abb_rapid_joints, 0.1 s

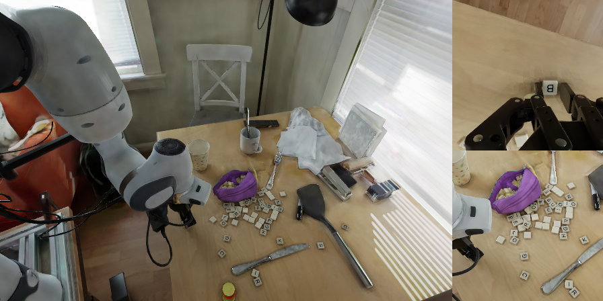R joints 4 25 2 -149 -8 173 13, 415 52 15, 1 0 -100, -2 100 0, 29. Camera 325 -344 723, 37 61 -70, 86 -51 1
MoveAbsJ [3.6,24.6,1.6,-149.1,-8.3,173.4,13.1], vmax, fine, tool0;
g_MoveTo 28.9;

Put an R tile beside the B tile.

MoveAbsJ [-1.1,20.0,4.0,-149.8,-9.1,169.0,3.6], vmax, fine, tool0;
g_MoveTo 32.6;
